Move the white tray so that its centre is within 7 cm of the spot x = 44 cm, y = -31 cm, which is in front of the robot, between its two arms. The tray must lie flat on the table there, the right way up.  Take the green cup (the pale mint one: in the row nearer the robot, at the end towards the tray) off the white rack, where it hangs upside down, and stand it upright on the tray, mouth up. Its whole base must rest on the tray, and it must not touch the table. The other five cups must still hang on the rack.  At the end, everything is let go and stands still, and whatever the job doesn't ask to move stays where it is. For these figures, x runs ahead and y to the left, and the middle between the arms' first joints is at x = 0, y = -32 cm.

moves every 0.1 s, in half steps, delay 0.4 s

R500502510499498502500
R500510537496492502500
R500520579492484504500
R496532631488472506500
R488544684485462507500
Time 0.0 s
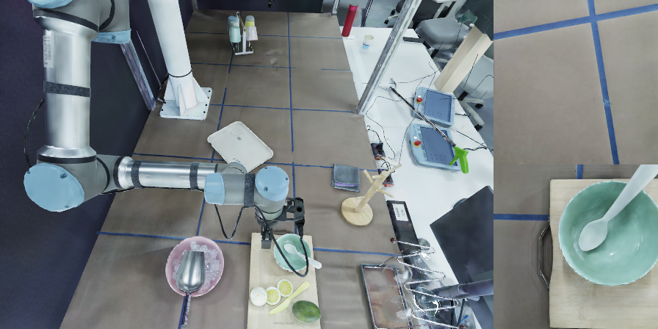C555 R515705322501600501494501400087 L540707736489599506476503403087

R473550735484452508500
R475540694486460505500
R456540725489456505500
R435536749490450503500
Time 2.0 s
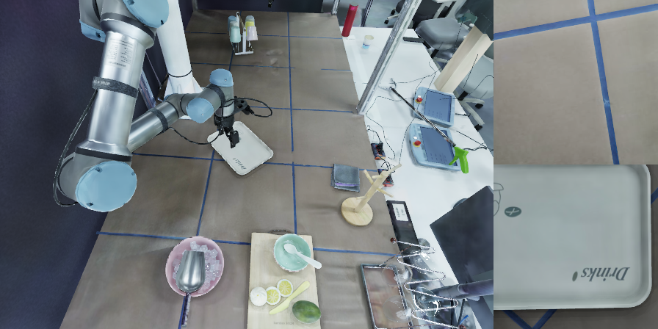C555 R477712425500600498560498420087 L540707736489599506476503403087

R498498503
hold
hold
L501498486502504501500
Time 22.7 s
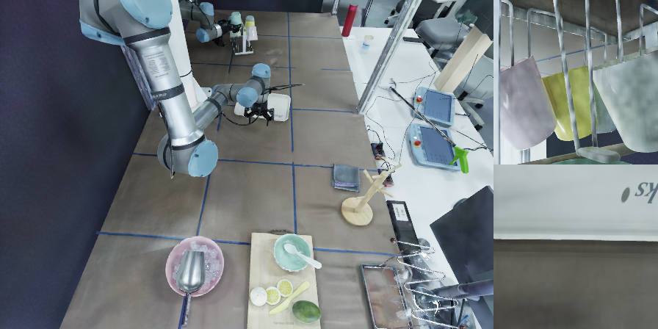C555 R514740477500600501598500481087 L483707675562514577422497563071

L509488450501520496490
L510490448501520496490
L512492447501520496490
L512494447501520496490
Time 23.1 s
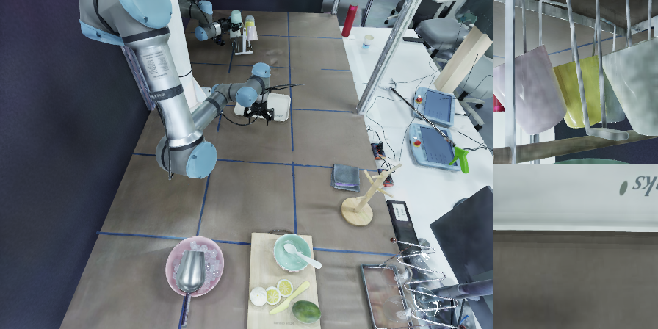C555 R514739475500600501598500481087 L484704672566513574425498567071

L510494448501520496490
L510494448501520496490
L509492450501520496490
L508492451501518496490
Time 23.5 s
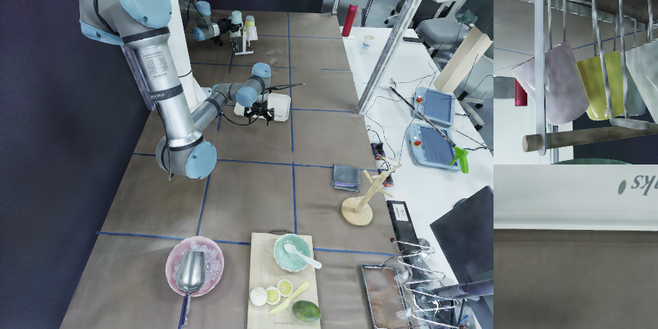C555 R514738475500600501598500481087 L486702665573511568432499573071

L508492454501518498490
L508494459501516498490
L505494462501514498490
L505496466500512497490
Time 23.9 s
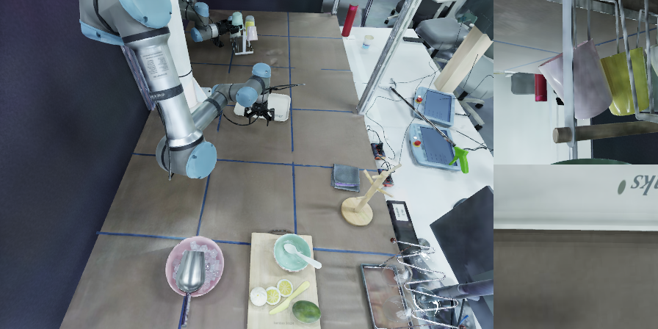C555 R514739475500600501598500481087 L487701660578510562437499578071

L504494471500512497490
L504492474500510497490
L504490478500510497490
L502488480501510498490
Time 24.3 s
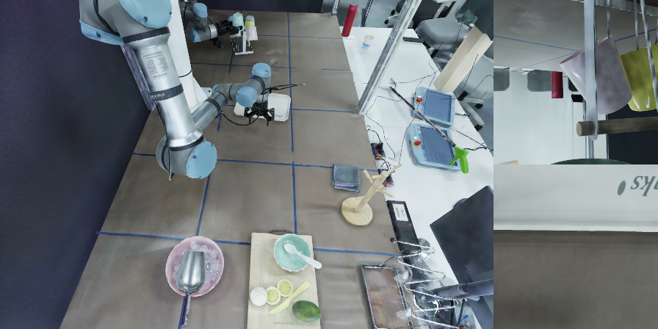C555 R514739475500600501598500481087 L488700655582508557443499582071

L501488481501508498490
L501490481500508500490
L500490483498506499490
L502492484498506499490
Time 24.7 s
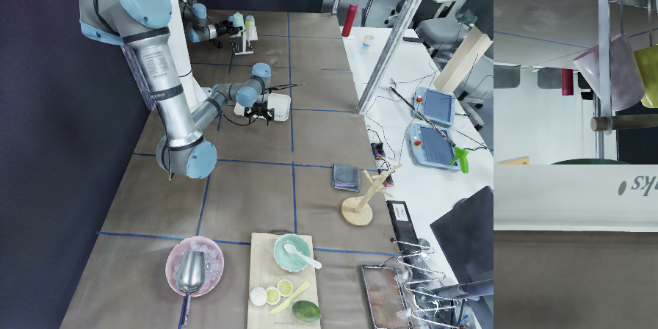C555 R514739475500600501598500481087 L489699652584507553447500585071

L501492486
L501492488498506499490
L501492488
L500494490
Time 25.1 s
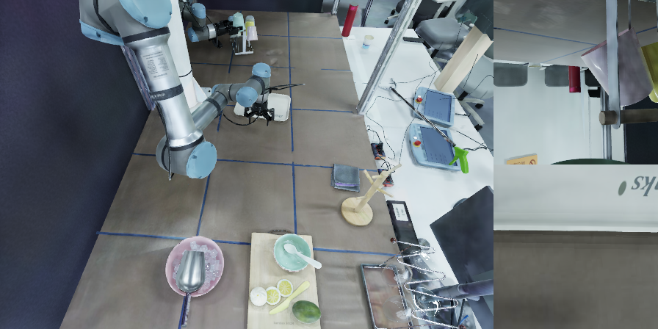C555 R514739475500600501598500481087 L489698651586506551449499586071

L500494490500504500490
L500494490
L500494490500504500490
L500494490
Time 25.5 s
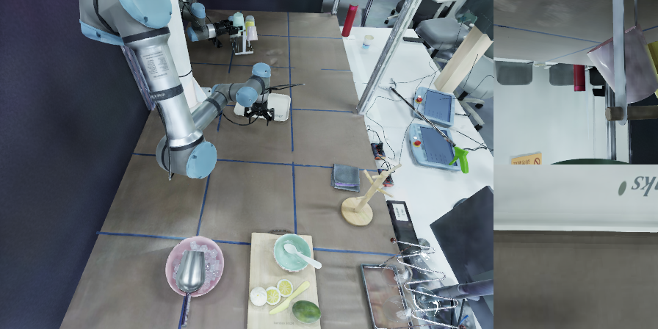C555 R514739475500600501598500481087 L490697650587506549451500587071

L500494490498504499490
L500494490
L500494490498504499490
L500494490
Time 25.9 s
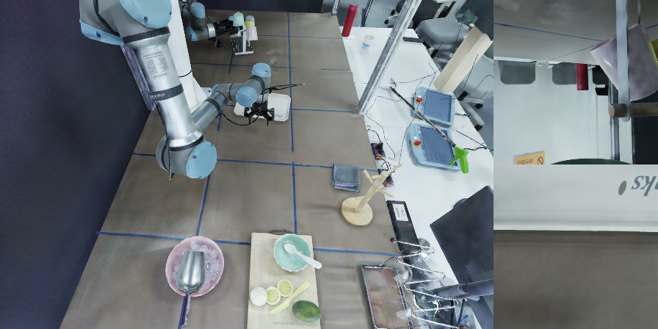C555 R514739475500600501598500481087 L490697649588506548452499588071

L500496490539506521490
L499498492579508540490
L497498493617508560490
L499498494642510573490
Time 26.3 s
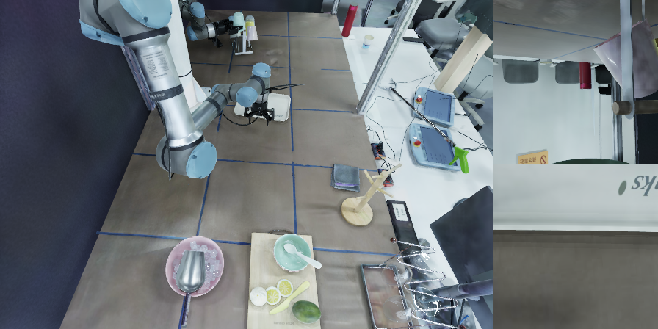C555 R514739475500600501598500481087 L490696648588505547453500588071

L498500496654510580490
L498500496662510583490
L498500496665510585490
L498500496670510586490
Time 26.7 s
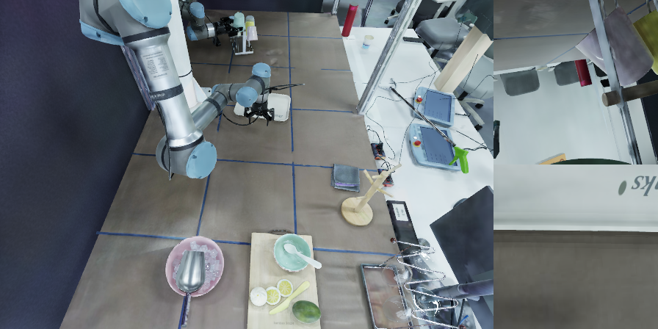C555 R514739475500600501598500481087 L490696647589505546458470586071

L497500498673510589490
L498500499676510591490
L498500499679510593490
L498500499682510593490
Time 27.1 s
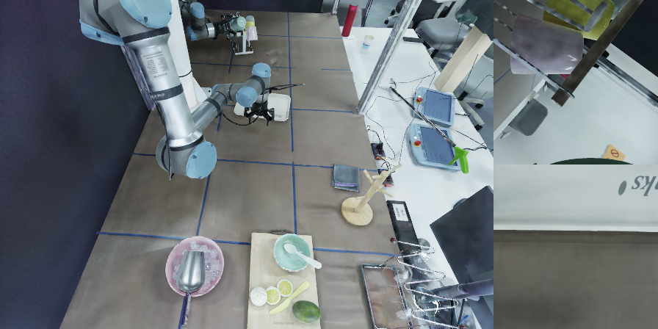C555 R514739475500600501598500481087 L490696647589505545480415549071

L500500497687510596490
L498500496690512599490
L498500496695512599490
L498500496698512602490
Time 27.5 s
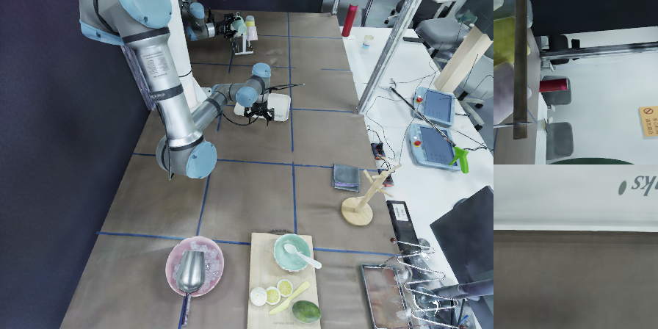C555 R514739475500600501598500481087 L490696647589505545511401489071

L498500496662510583490
L498500496625508563490
L500500497589506545490
L498500499554504527490
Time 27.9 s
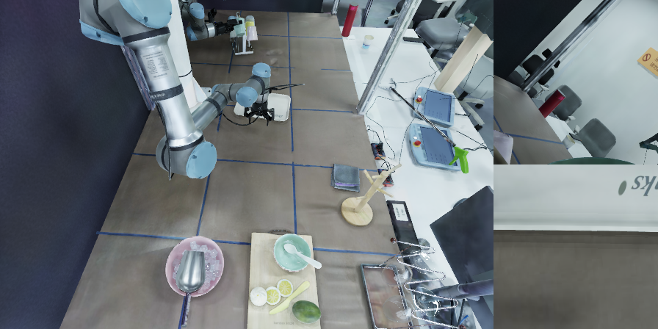C555 R514739475500600501598500481087 L490696647589505546538435434071

L498502499528502516490
L498502499514502508490
L498502499506500505490
hold
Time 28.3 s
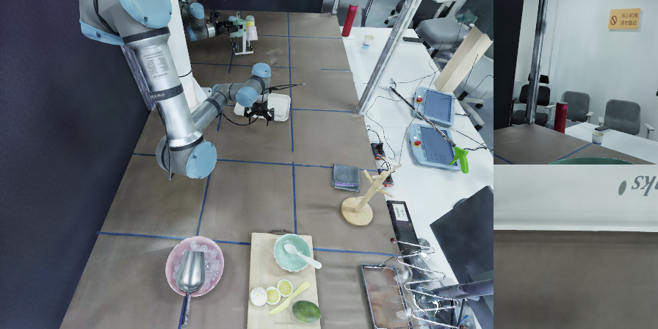C555 R514739475500600501598500481087 L490696647589505545546489412071

hold
hold
hold
hold
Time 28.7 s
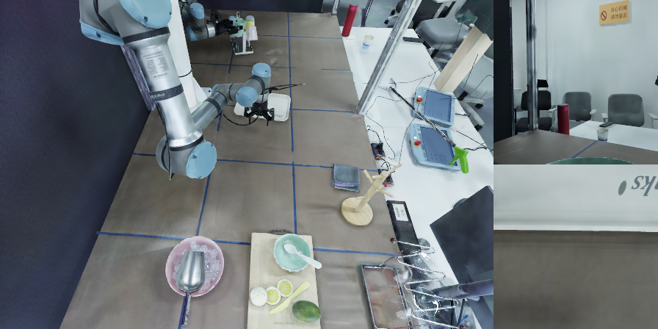C555 R514739475500600501598500481087 L490696647589505545545500411071

L502500494498502499490
L510506480498506499490
L521516458497512498490
L535530431496520499490
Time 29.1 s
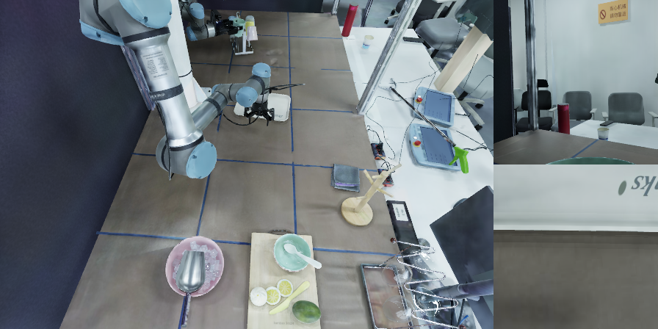C555 R514739475500600501598500481087 L490696647589505545545501411071

L550542403496528499490
L562552374494536498490
L573560345494544498490
L580566318495552496490
L586568293495558496490
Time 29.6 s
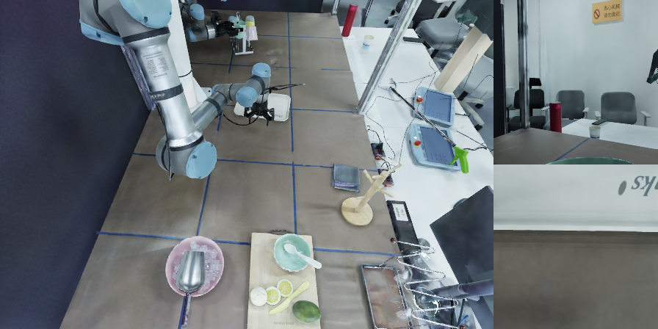C555 R514739475500600501598500481087 L492698643591506541542499409071

L590570274495562496490
L589568258497566498490
L569552310497550498490
L566548303500552497490
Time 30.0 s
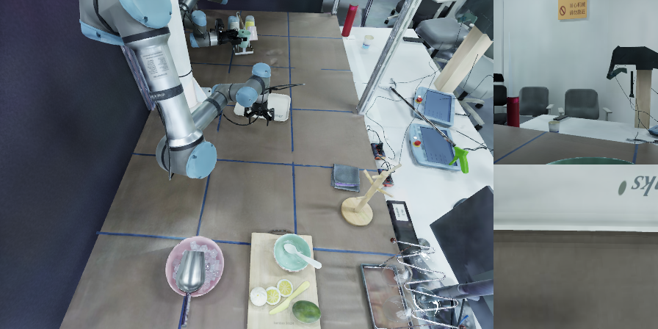C555 R514739475500600501598500481087 L500704625597506525525497403071

L564546297501554496490
L566546276501562496490
L565546261502566494490
L561542260502568494490
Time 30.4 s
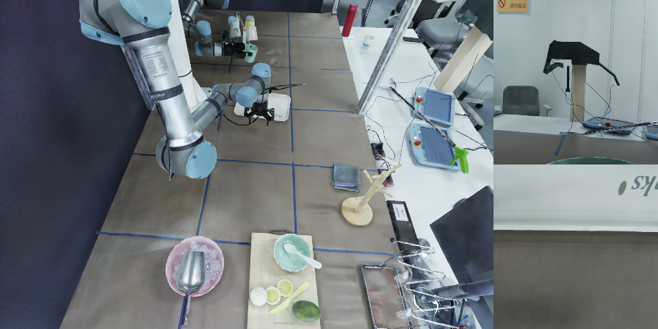C555 R514739475500600501598500481087 L510712599600505500500494400071

L554538265504566495490
L547534279504564495490
L540530299506560495490
L534526320506556495490
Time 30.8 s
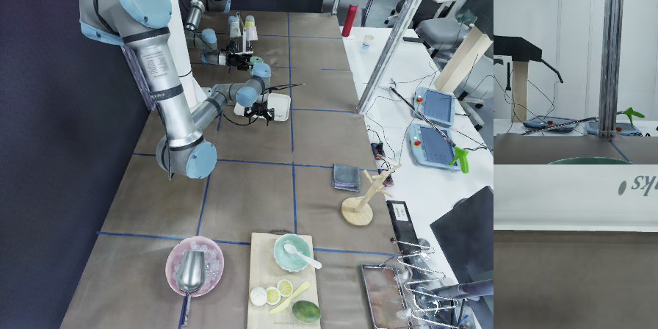C555 R514739475500600501598500481087 L518718569596503473473495404071

L528520345506550495490
L522516370505542496490
L517512399505534496490
L512510429504524498490
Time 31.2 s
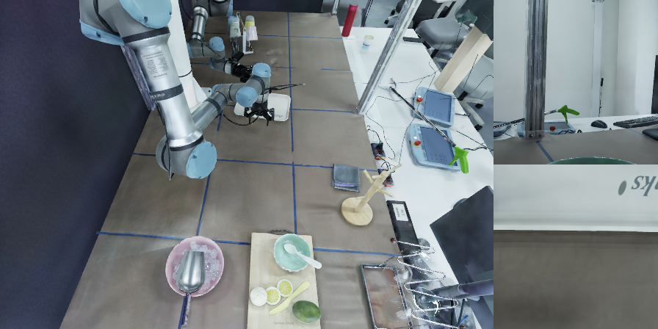C555 R514739475500600501598500481087 L523722545587502451451496413071

L509508457501516498490
L506506477501508498490
L505504489
L504502495
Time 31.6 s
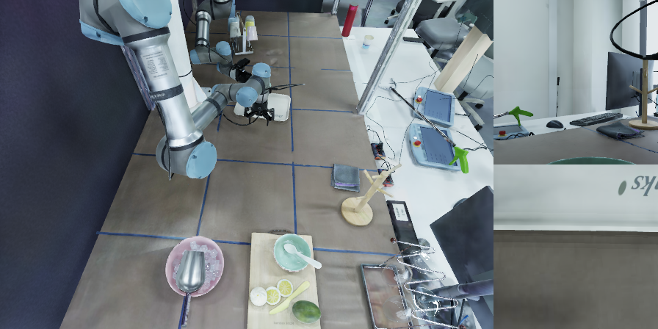C555 R514739475500600501598500481087 L525724527576502435435499424071

L504502498
hold
hold
hold
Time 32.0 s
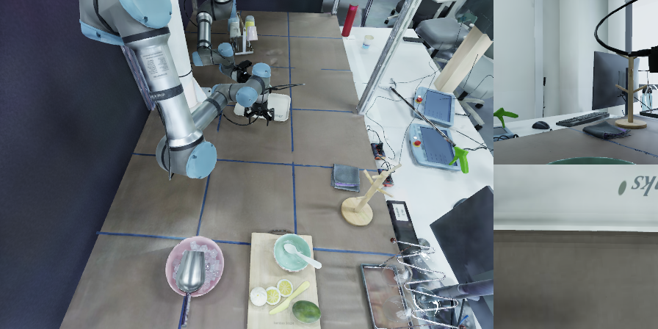C555 R514739475500600501598500481087 L526724524573502432432500427071

hold
hold
hold
L499512502
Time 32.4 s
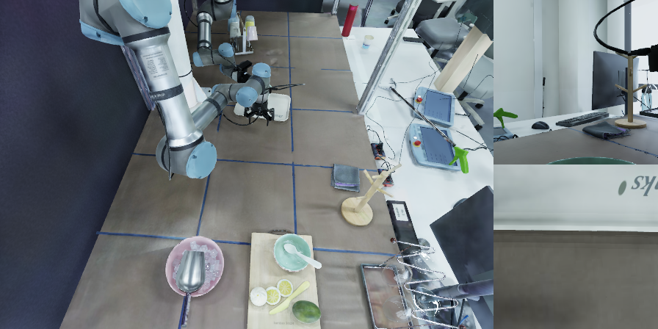C555 R514739475500600501598500481087 L526725524573502432432500427071

L499524502
L499532502
L499540502
L498544499
L497544498
L497542498
L497540498
L496532499
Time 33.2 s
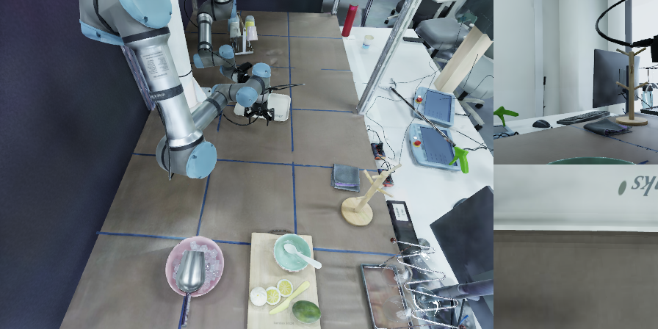C555 R514739475500600501598500481087 L527728525573502432432500427071

L496526499
L496518499
L497514498
L497508498500500500516
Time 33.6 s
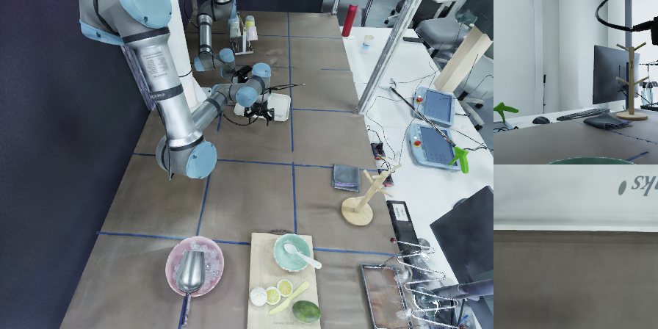C555 R514739475500600501598500481087 L527733525573502432432500427071

L497506498500500500516
L497504498500500500516
L496502499500500500516
L496502499500500500516
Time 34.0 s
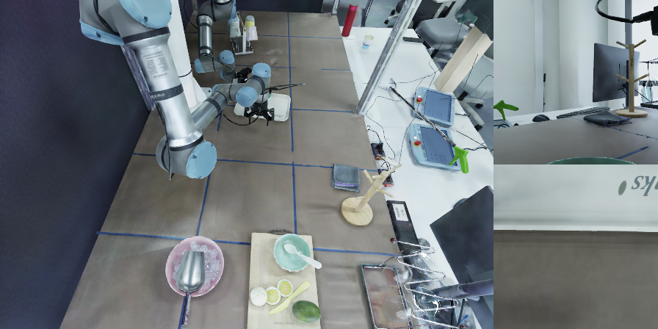C555 R514739475500600501598500481087 L527735525573502432432500426071

hold
hold
hold
hold
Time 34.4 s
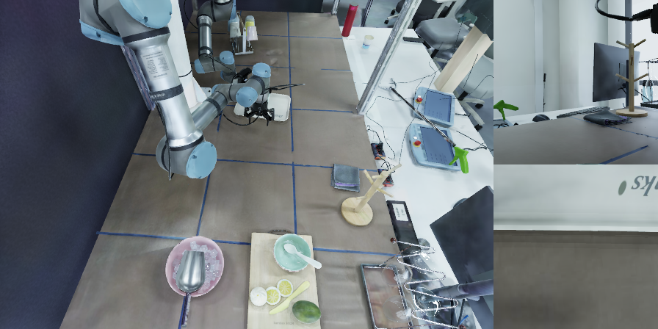C555 R514739475500600501598500481087 L527736524574502432432500426085

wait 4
L493496510
L485494517
L475490524
L470488528
L467484528
L467482528
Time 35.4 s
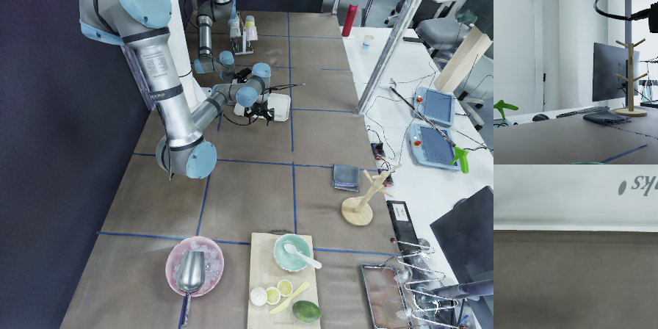C555 R514739475500600501598500481087 L526736525574502432432500426087

L467478528
L467476528
L470472528
L471468526
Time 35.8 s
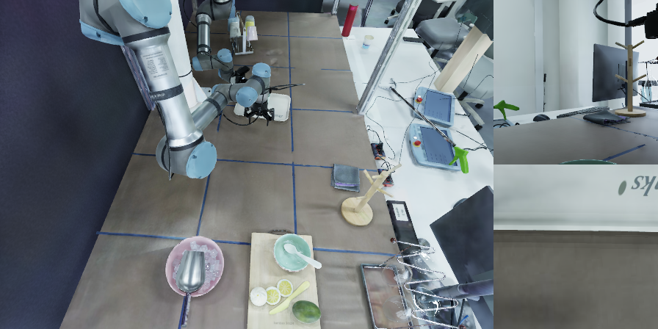C555 R514739475500600501598500481087 L523735528574502432432500426087

L474466523
L474464523
L476460520
L479458519
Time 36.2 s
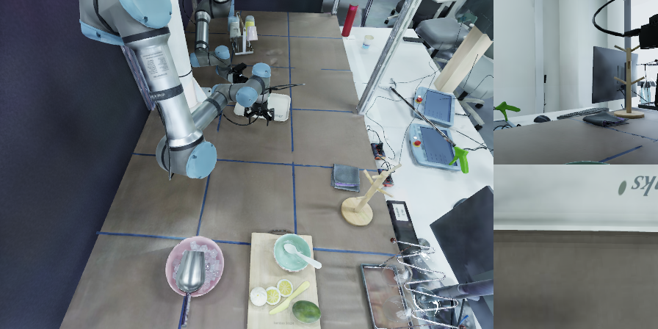C555 R514739475500600501598500481087 L519732531574502432432500426087

L480456518
L481456516
L486466512
L490476507
